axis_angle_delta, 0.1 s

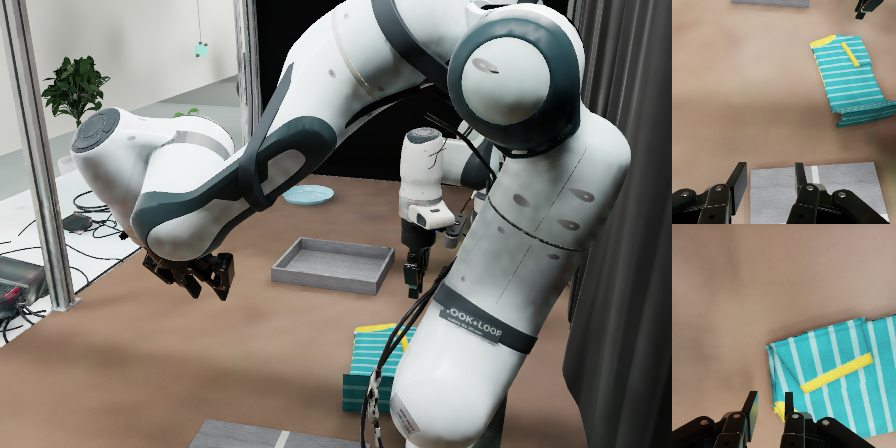R 141 -105 106, 0 0 -100, 9 100 0, 25. L 396 362 300, -8 -54 -84, -100 2 8, 43. Camera -39 1166 758, 26 -90 -36, -96 -27 0

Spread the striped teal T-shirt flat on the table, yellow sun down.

right position: 0.1 0.1 -1.1; rotation: 0.04 -0.15 0.99 0.4; gripper: 2.6
left position: 0.0 0.0 0.0; rotation: 0.11 -0.28 -0.95 0.1; gripper: 4.3
